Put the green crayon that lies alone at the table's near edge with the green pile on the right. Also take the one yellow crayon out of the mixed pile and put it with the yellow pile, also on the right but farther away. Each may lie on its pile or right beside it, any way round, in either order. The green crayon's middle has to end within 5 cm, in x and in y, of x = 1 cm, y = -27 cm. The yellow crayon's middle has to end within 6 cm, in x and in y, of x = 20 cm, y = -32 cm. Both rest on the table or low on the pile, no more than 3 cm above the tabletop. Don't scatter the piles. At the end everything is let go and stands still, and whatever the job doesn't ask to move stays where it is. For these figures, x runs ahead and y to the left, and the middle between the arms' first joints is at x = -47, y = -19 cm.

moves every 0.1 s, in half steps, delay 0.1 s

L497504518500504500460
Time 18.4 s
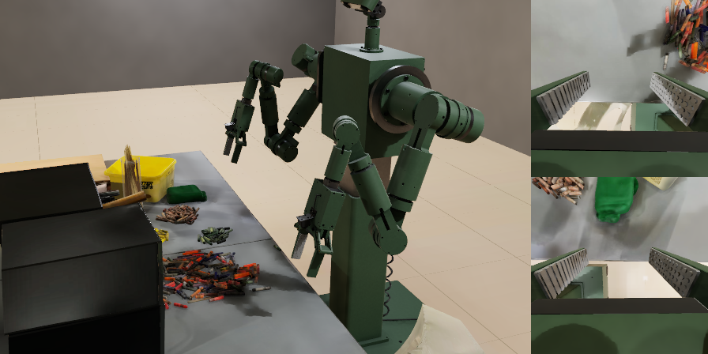C519 R467679798472595488465501594087e510666822 L524678591472595491466499594086e579662605

L494506538500510500460
L489512571499522497460
L484516594499534497472
L483518609499544497492
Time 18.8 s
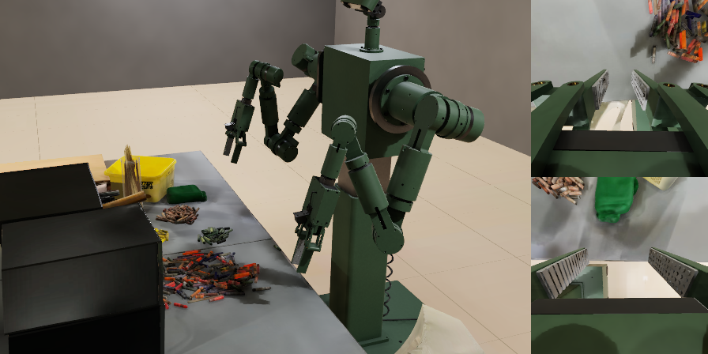C519 R467679798472595488465501594087e510666822 L522681605472596495482500598028e578663609

L485520616499552497500
L485520616500558496500
L482520617498562495500
L483520615497562497500
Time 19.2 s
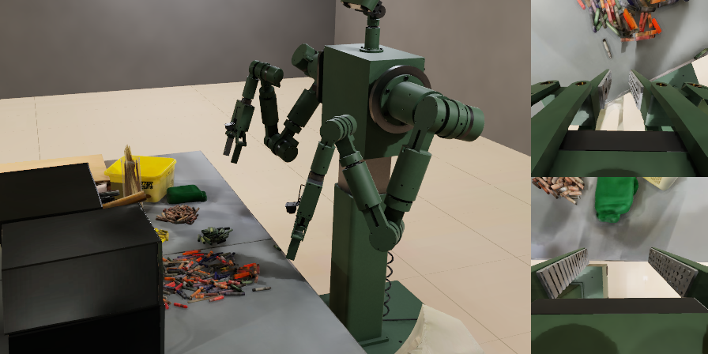C519 R467679798472595488465501594087e510666822 L518685631475597506527501596028e576664614

L485520616499562497500
L483520615500558496500
L484522613498556495500
L482524611497550497500
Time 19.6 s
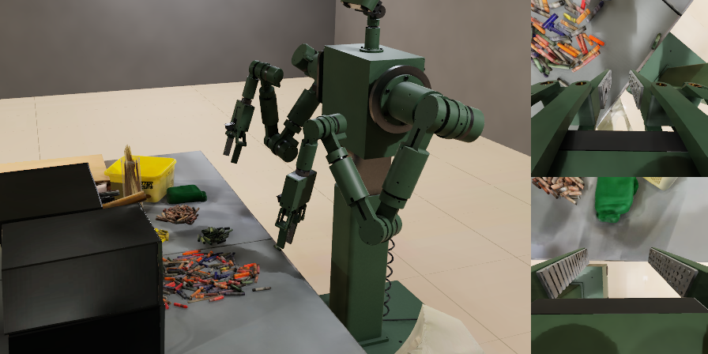C519 R467679798472595488465501594087e510666822 L514690657483597515567500574028e570662619

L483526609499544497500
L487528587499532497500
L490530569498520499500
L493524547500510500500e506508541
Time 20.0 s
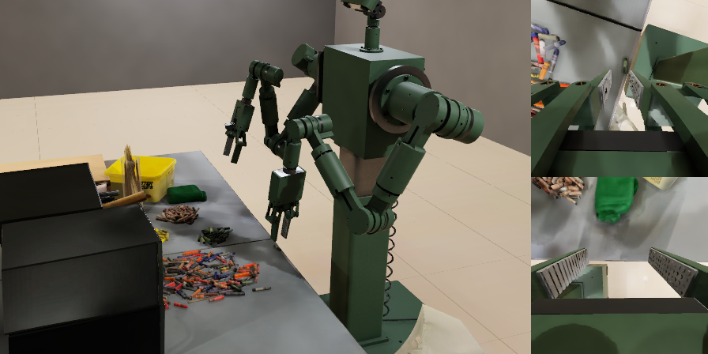C519 R467679798472595488465501594087e510666822 L511697678489598518584500554028e565659626

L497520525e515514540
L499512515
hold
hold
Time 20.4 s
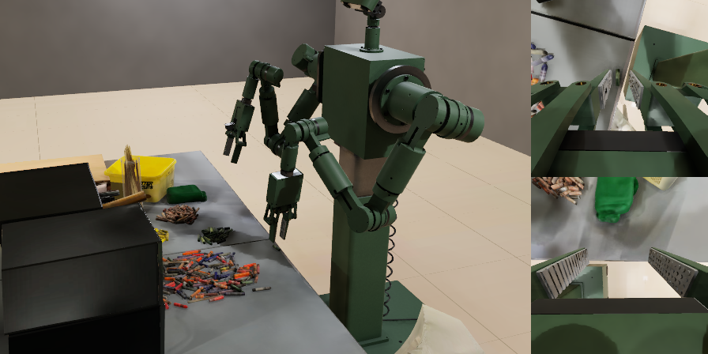C519 R467679798472595488465501594087e510666822 L510699681489598518584500554028e566660631

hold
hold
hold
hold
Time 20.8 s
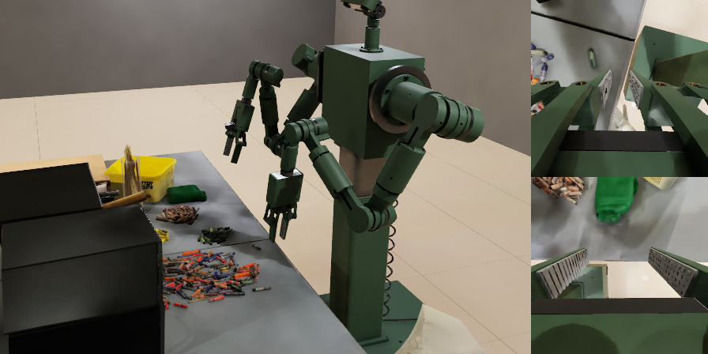C519 R467679798472595488465501594087e510666822 L510699681489598518584500554028e566660631

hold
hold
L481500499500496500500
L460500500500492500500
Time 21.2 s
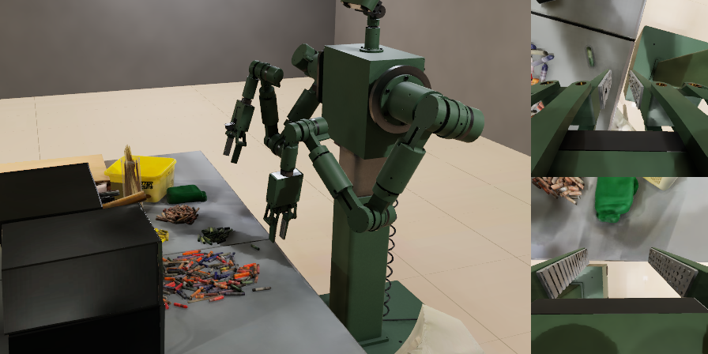C519 R467679798472595488465501594087e510666822 L509699681489598518584500555028e565659632

L440502501500484500500
L427502503500478500500e474478535
L444500503500484500500e482482532
L464500504500492500500
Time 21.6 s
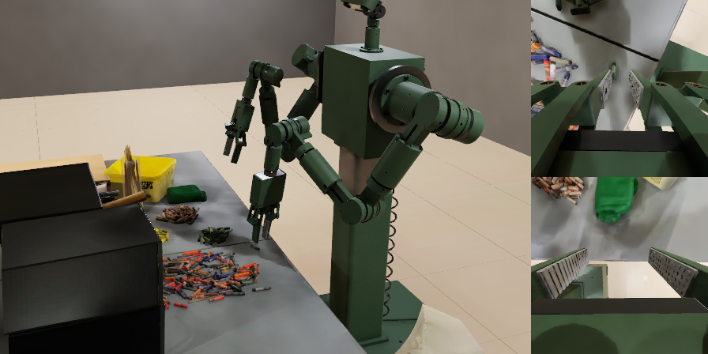C519 R467679798472595488465501594087e510666822 L495700681487598516576500565028e561656635

L483500500
hold
hold
hold
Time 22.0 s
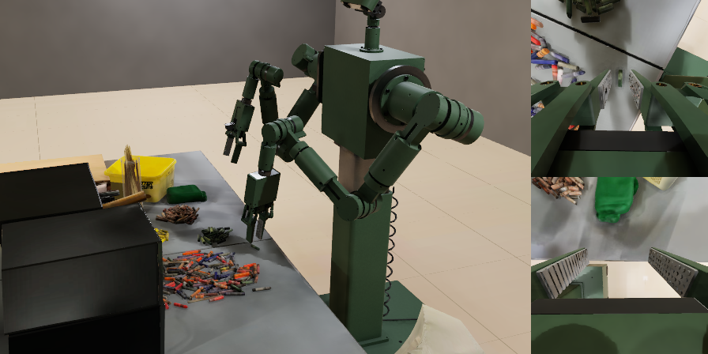C519 R467679798472595488465501594087e510666822 L493700681486598516575500566028e560655636

L501510498
L503520499
L503524499
L503524499
L503518499
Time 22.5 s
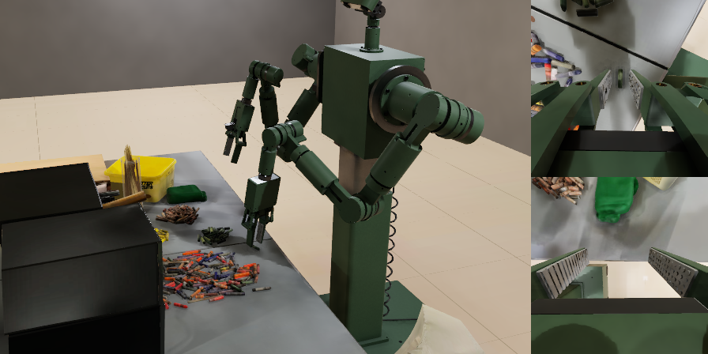C519 R467679798472595488465501594087e510666822 L493704681486598516575500566028e561656636

L501510498
L500504500e507504511
Le506504513
hold
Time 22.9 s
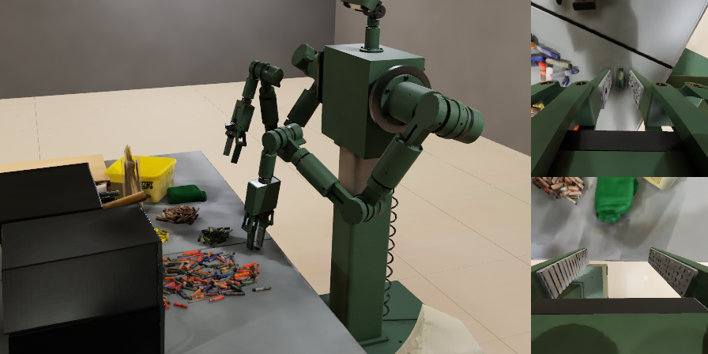C519 R467679798472595488465501594087e510666822 L493706681486598516575500566028e562657636

hold
hold
L500500500500500500472
L500500500500500500472
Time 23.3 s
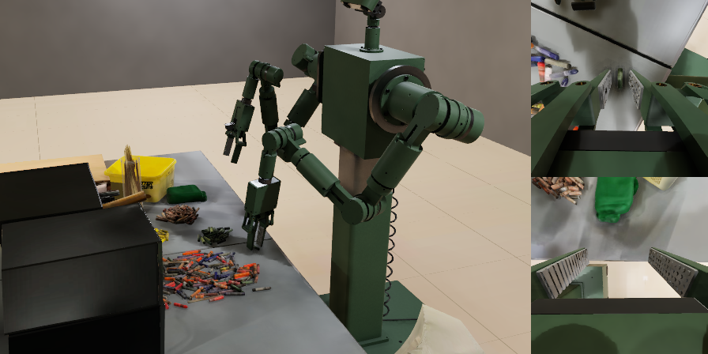C519 R467679798472595488465501594087e510666822 L493706681486598516575500566016e562657637

L500500500500502500485
L500500500500502500495
L500500500500500500495
L500500500500500500495
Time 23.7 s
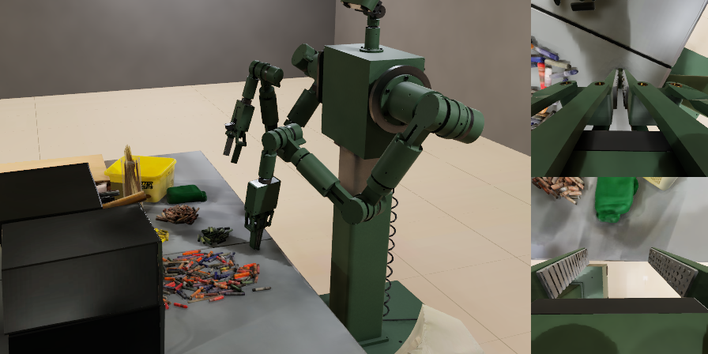C519 R467679798472595488465501594087e510666822 L493706681486598516576500565006e562656637

L500482500
L500464500
L467456520506498507495
L436454540511494510495
L417472550514492514495
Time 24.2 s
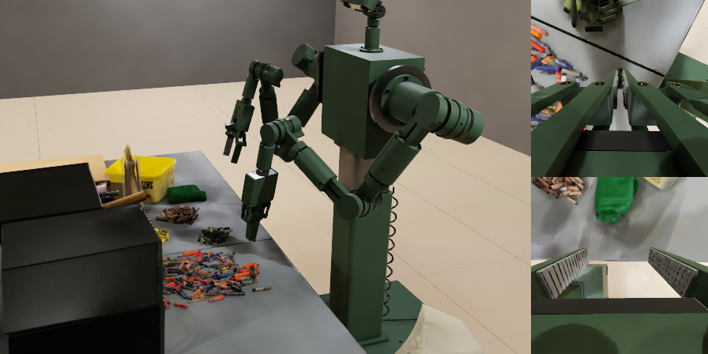C519 R467679798472595488465501594087e510666822 L487697685482596520574500567006e559653639

L406490559517492517495
L420504549514494514495
L433510541511496510495e482482497
L456518526507498505495e483484489
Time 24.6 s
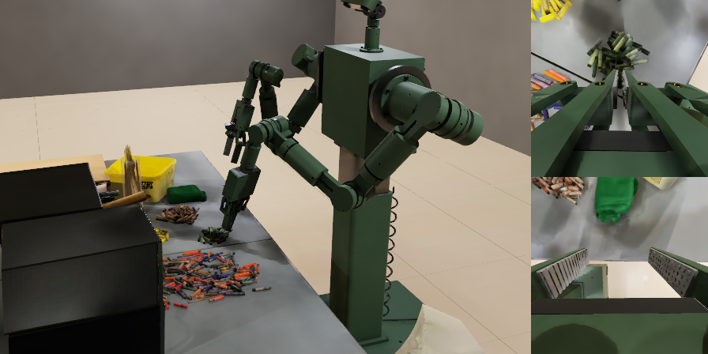C519 R467679798472595488465501594087e510666822 L468697697470591530571500571006e555649642

L476524513
L489518507
L497510501
L498504499
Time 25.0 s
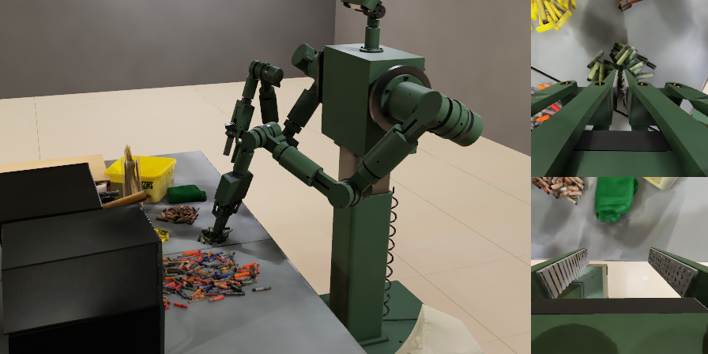C519 R467679798472595488465501594087e510666822 L465701699470591530570499571006e553647641

Le498498489
Le498498489
hold
hold
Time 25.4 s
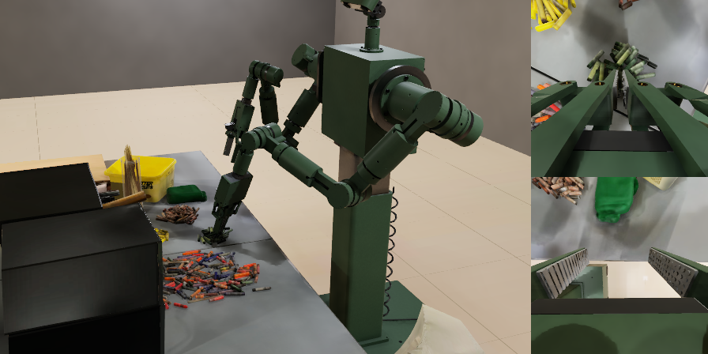C519 R467679798472595488465501594087e510666822 L465701699470591530570500571006e553647640

hold
L501500503499500502514
L500500500499500502510
L500502500500500500509
hold
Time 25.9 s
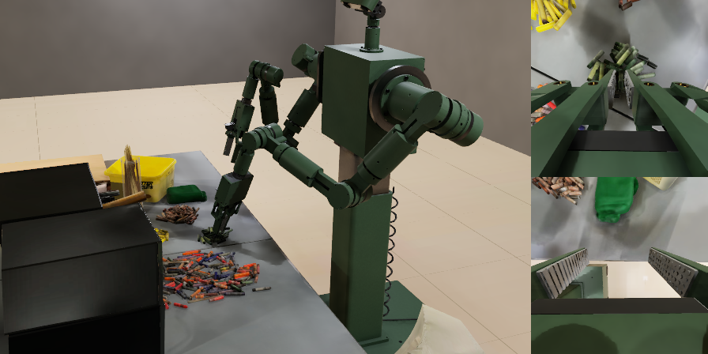C519 R467679798472595488465501594087e510666822 L465701699470591530570500571014e553648640

hold
hold
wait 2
L501482492500502500528
L501464485502502501528
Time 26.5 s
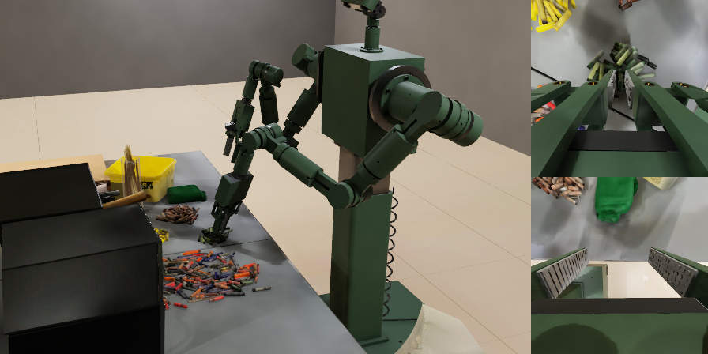C519 R467679798472595488465501594087e510666822 L465698698470590530571500571030e554649636

L504468442507510505519
L511480402510518508500
L513492383512520509500
L514500377514524509500
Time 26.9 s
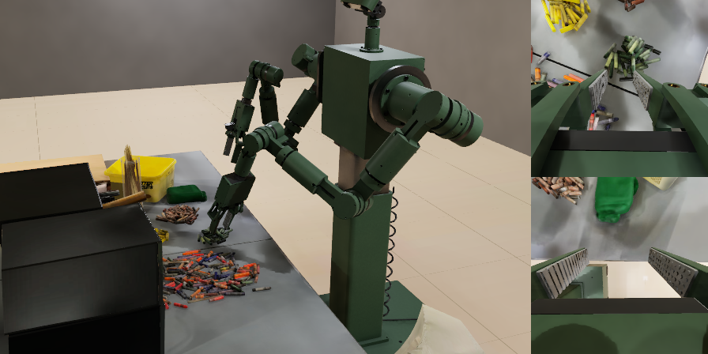C519 R467679798472595488465501594087e510666822 L467694681470586541579499561041e557651625

L512506374514524509500
L512510376514522509500
L510516397510516508500
L507524417507510505500
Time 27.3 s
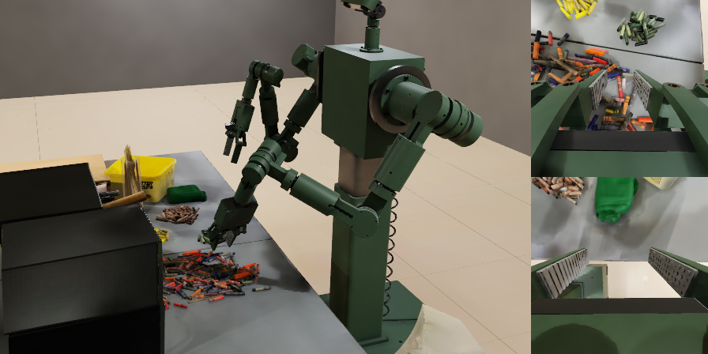C519 R467679798472595488465501594087e510666822 L470696656472579554589500546041e564653607

L505524446
L503520469
L503512486
L501502496
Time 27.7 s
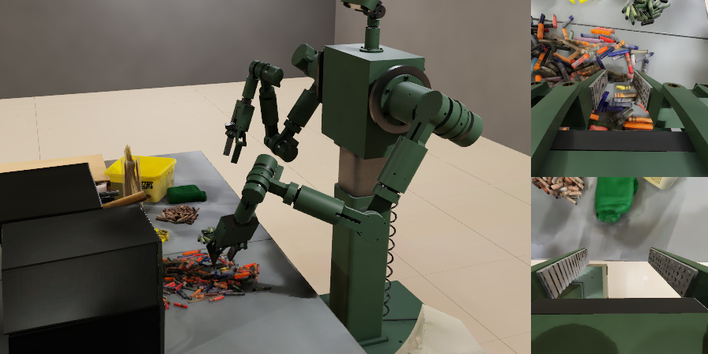C519 R467679798472595488465501594087e510666822 L471701648473578556589500545041e566653602

hold
hold
L500502500500500500467
L502504501500500500467
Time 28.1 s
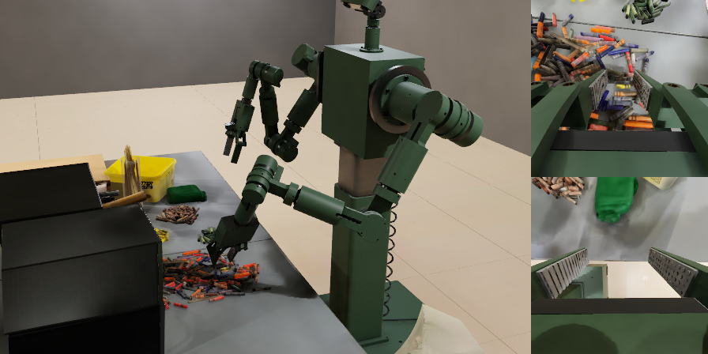C519 R467679798472595488465501594087e510666822 L471701648473578556589500545030e567653602

L504504500500500500478
L503504499
L502504501498500499508
L502504501498502499506
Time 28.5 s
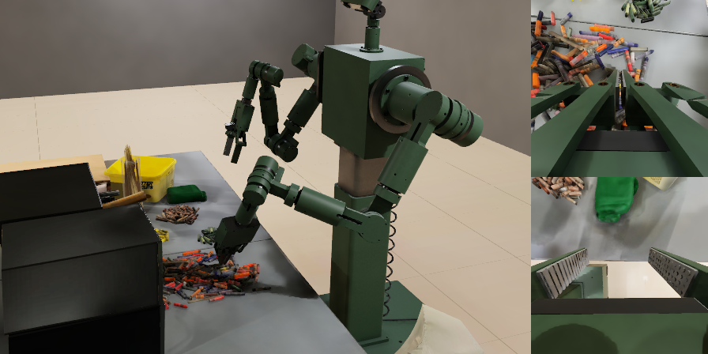C519 R467679798472595488465501594087e510666822 L471701648473579555589500545003e567653602

L502506501500502500505
L502506501
L502504501
L501504498
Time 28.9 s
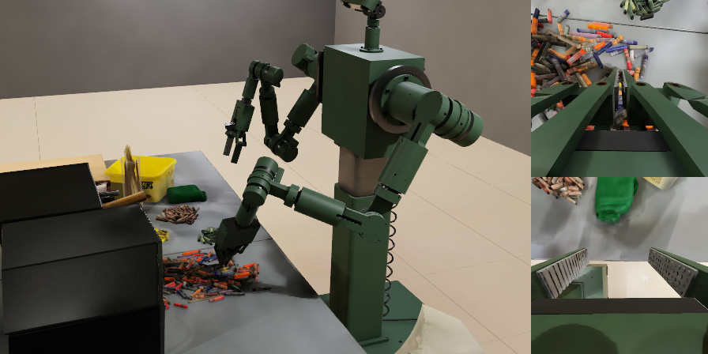C519 R467679798472595488465501594087e510666822 L472702648473579555590500544004e567653602

L501506498
L500506500
L500504500
L500504500
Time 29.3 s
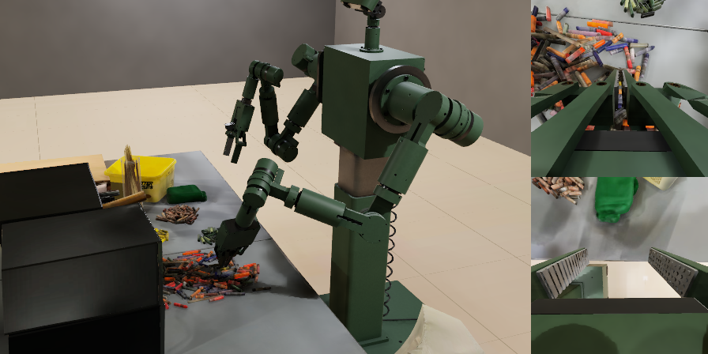C519 R467679798472595488465501594087e510666822 L472703648473579555590500544004e567653602

L499506502
L499506502
L500500500
L500500500
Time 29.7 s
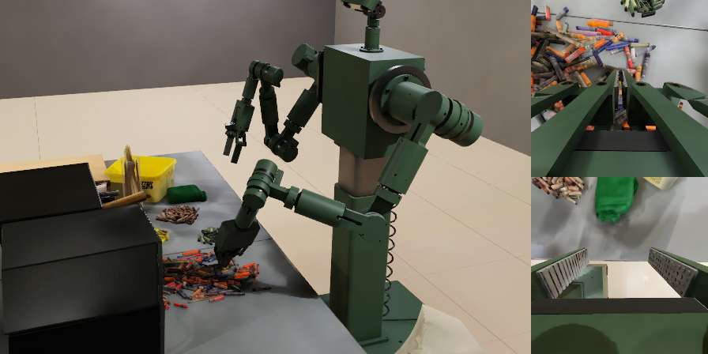C519 R467679798472595488465501594087e510666822 L471704648473579555590500544004e567653602

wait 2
L498502499
L496502499
L492502497
L489500494
L489498494
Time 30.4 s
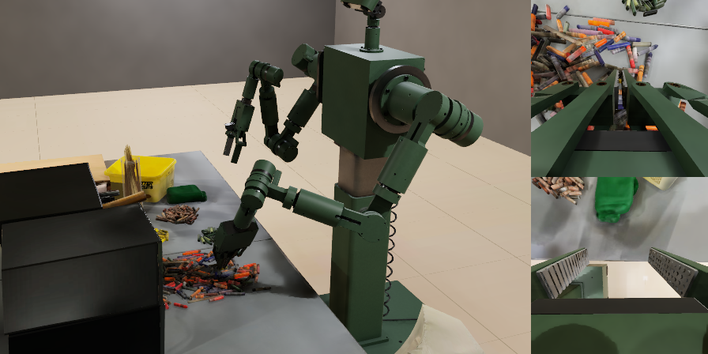C519 R467679798472595488465501594087e510666822 L470704647473579555590500544004e566653602

L491500497
L496496499
L498492499
L498496499
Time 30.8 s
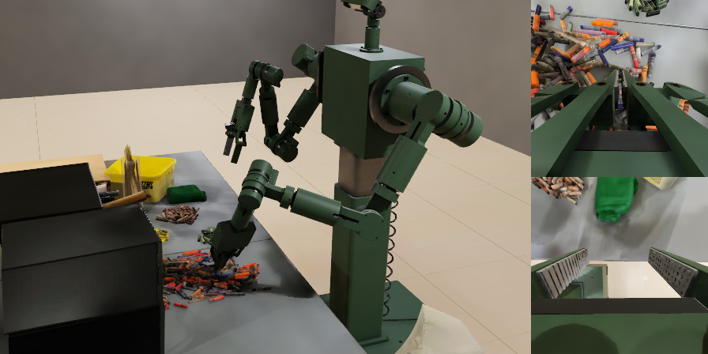C519 R467679798472595488465501594087e510666822 L469703646473579555590500544004e565652602

hold
hold
hold
L503498503500500500528
L506498507502498501528
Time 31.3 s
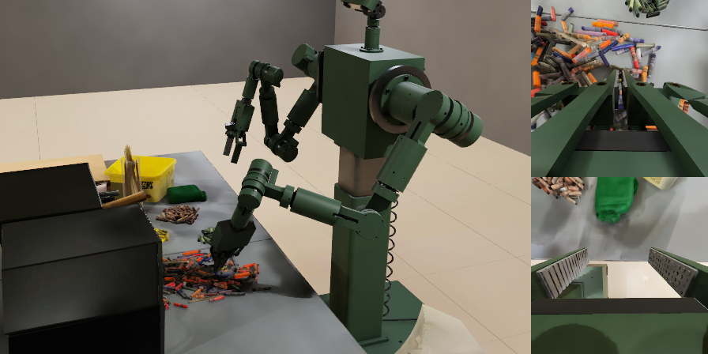C519 R467679798472595488465501594087e510666822 L469703647473579555590500544012e565652602

L505502504502500501519
hold
hold
hold
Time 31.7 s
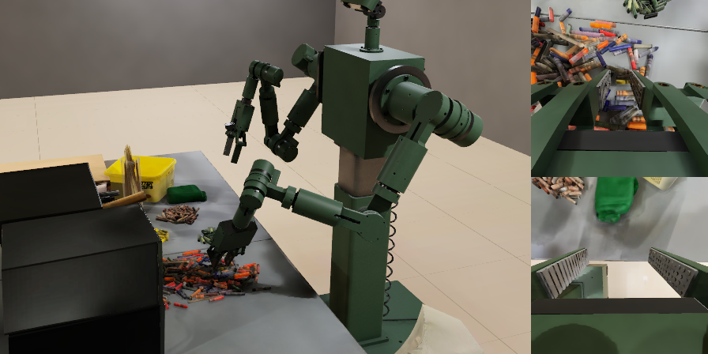C519 R467679798472595488465501594087e510666822 L470703647473578556590500544030e566653602

hold
L499496502505500504478
L500494504512500507478
L505498504516500508486
L505500504516498508500
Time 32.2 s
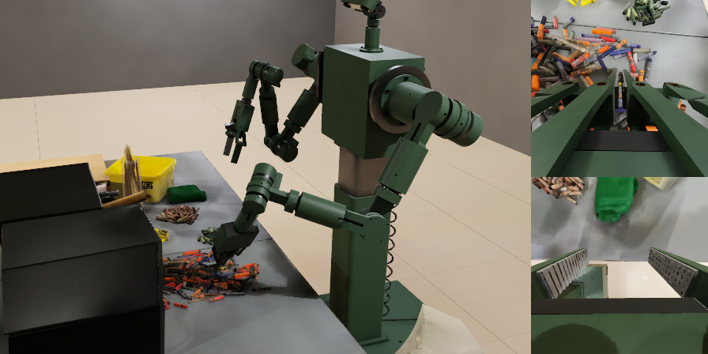C519 R467679798472595488465501594087e510666822 L470702648469572562590501544002e569654602

L503502503509500503506
L502502501503500499505
hold
hold
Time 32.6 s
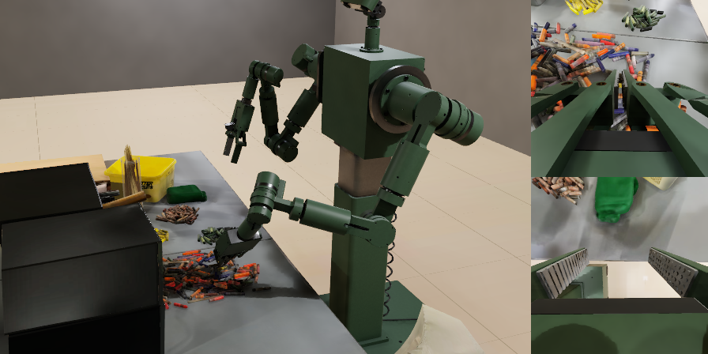C519 R467679798472595488465501594087e510666822 L470702648468569565590500544004e571656601

hold
L500502500
L500504500
L500504500
L500504500
L500506500
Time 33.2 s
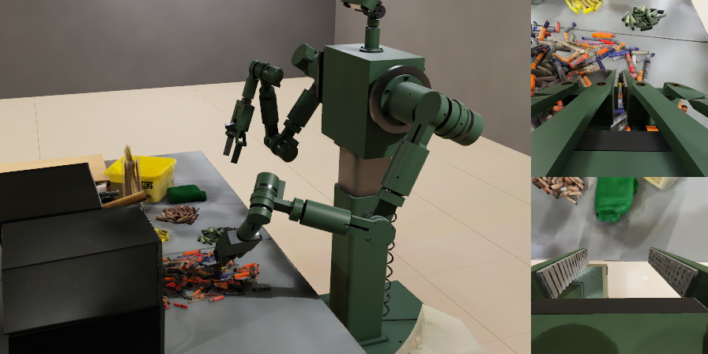C519 R467679798472595488465501594087e510666822 L470703648468569565590500544004e571656602

L500506500
L500504500
L500500500
hold
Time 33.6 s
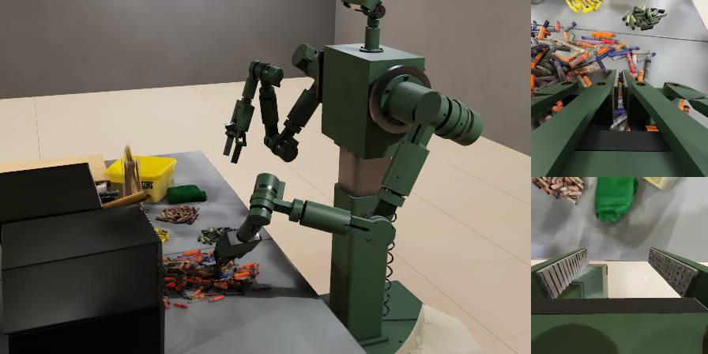C519 R467679798472595488465501594087e510666822 L470703648468569565590500544004e571656602

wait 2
L498502499
hold
L498502495
L496502492
L496500492
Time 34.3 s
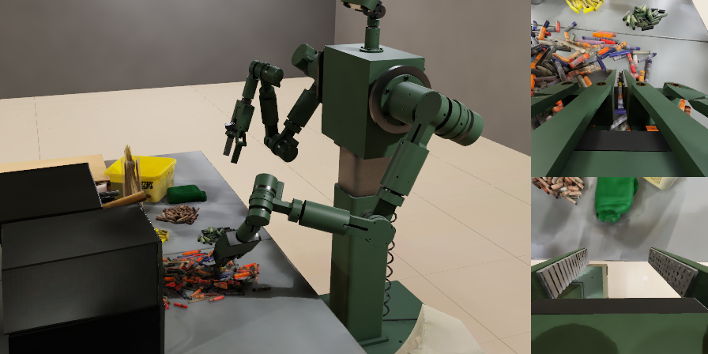C519 R467679798472595488465501594087e510666822 L469703648468569565590500544004e570655601

L497500490
L498498493
L501494498
L500494500
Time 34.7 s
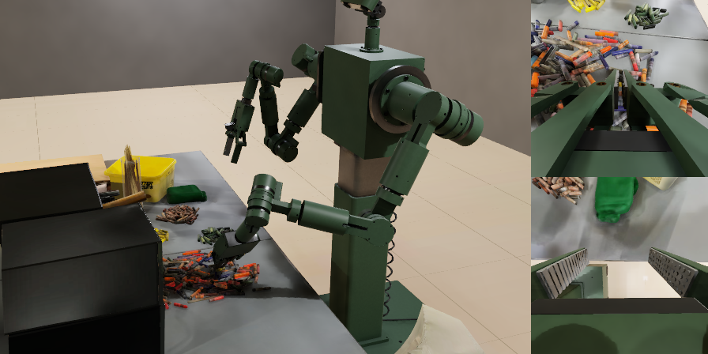C519 R467679798472595488465501594087e510666822 L469703647468569565590500544004e570655601

hold
hold
hold
L503502503486500493527
L507504505471500487527
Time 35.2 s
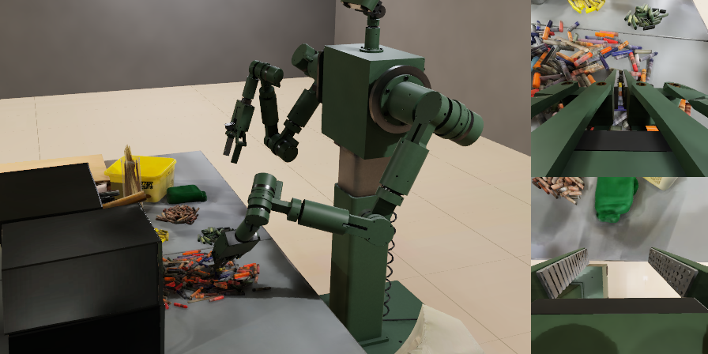C519 R467679798472595488465501594087e510666822 L470703647470573561589499545012e569654601

L500500504483502494519
L499498502498502499505
L500498500
hold
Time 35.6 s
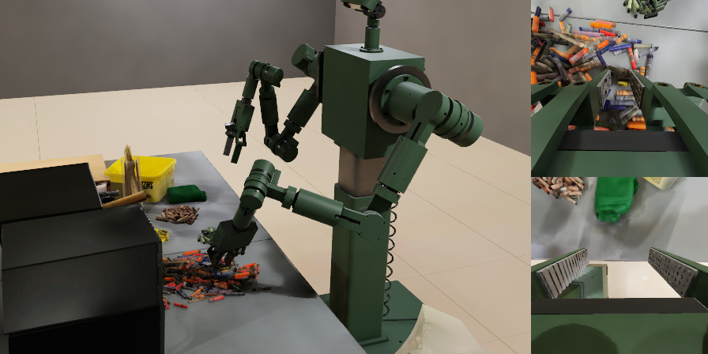C519 R467679798472595488465501594087e510666822 L470703647473578556590500544030e566653602

hold
L500498500500500500478
L500496500500500500478
L500494500500500500486
L500496500500500500505
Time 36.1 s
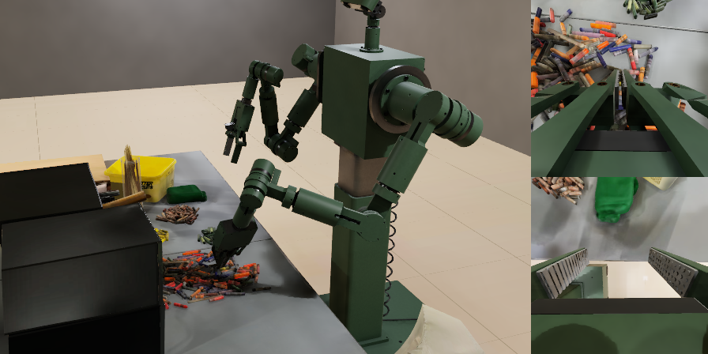C519 R467679798472595488465501594087e510666822 L470703647473578556590500544001e566652602

L502498501500500500507
L504498501500500500505
L504500501
L504500501
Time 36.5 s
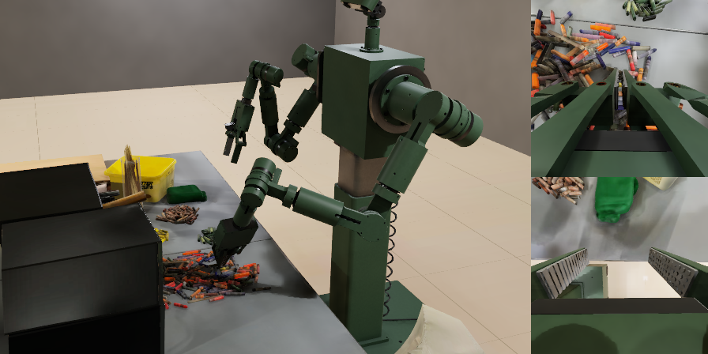C519 R467679798472595488465501594087e510666822 L470702648473578556590500544004e566653602

hold
L504502501
L506502502
L504502501
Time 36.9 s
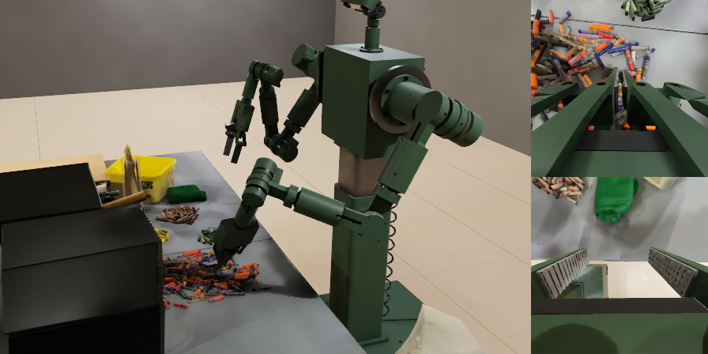C519 R467679798472595488465501594087e510666822 L471702648473578556590500544004e567653602

L502504501
L500506500
hold
hold
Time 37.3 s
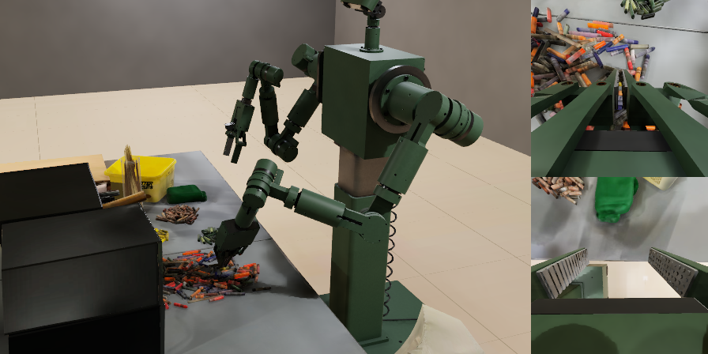C519 R467679798472595488465501594087e510666822 L471703648473578556590500544004e567654602

L500504500
L500504500
L502504501
L500500500
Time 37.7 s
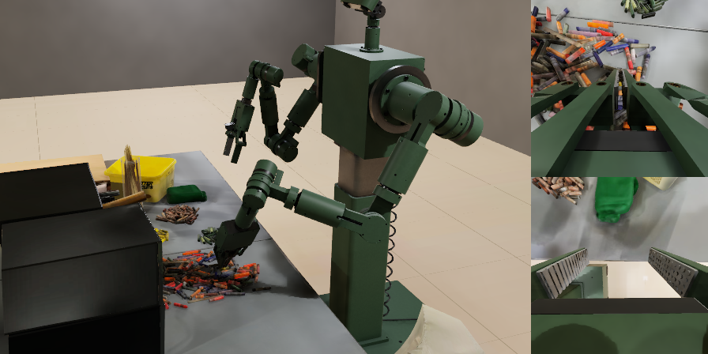C519 R467679798472595488465501594087e510666822 L471704648473578556590500544004e567654602

L500500500
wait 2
L498502499
L496502499
L495500496
L491500495
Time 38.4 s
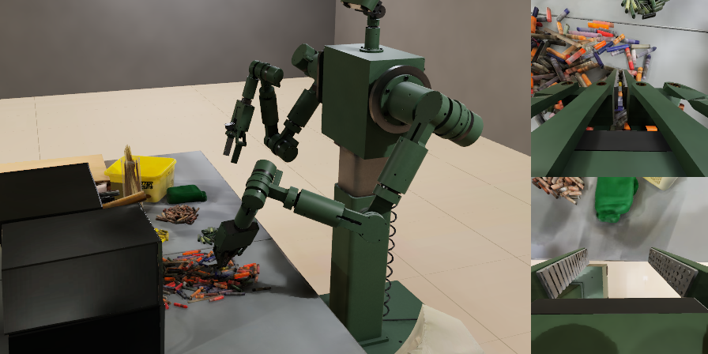C519 R467679798472595488465501594087e510666822 L471704648473578556590500544004e567653602

L491502495
L493502495
L497494497
L499486497
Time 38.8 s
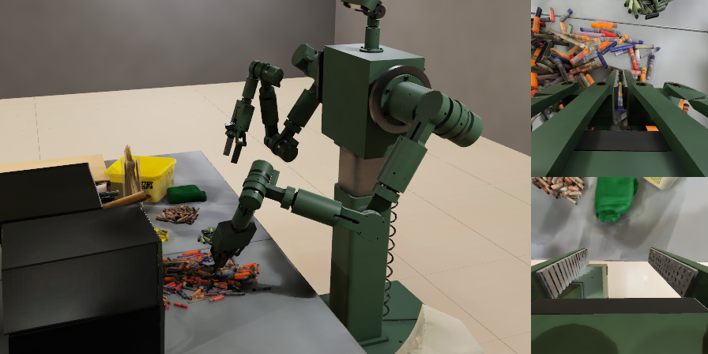C519 R467679798472595488465501594087e510666822 L469703647473578556590500544004e566652602

L498490499
hold
hold
hold
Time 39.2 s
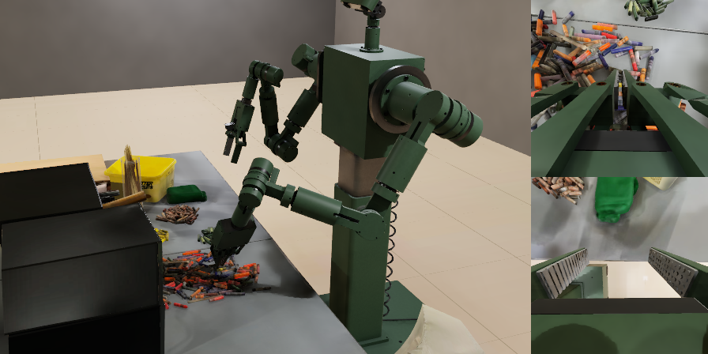C519 R467679798472595488465501594087e510666822 L469702647473578556590500544004e565652602

L504500500500500500528
L508500501500500500528
L504502501500500500519
hold
